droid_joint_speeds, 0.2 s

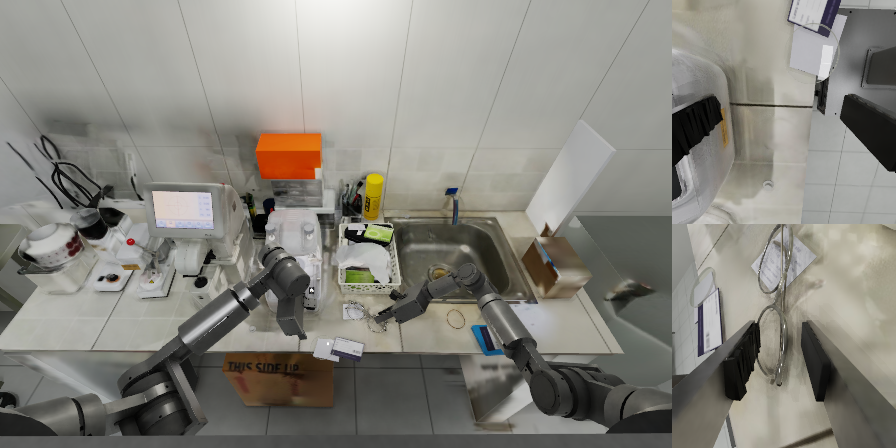R joints 123 -82 -75 -40 38 79 -58, 545 -146 25, -4 71 -70, 74 -45 -50, 30. L joints 54 104 -58 -60 -9 96 36, 494 86 103, 1 -16 -99, -100 -3 -1, 89. Torso joints 307. Base. Camera 55 -1 937, 70 -1 -71, 0 -100 0

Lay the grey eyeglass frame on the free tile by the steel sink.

[0.00, 0.00, 0.00, 0.00, 0.00, 0.00, 0.00, 0.76, 0.00, 0.00, 0.00, 0.00, 0.00, 0.00, 0.00, 0.08, 0.000, 0.000, 0.000, 0.00]
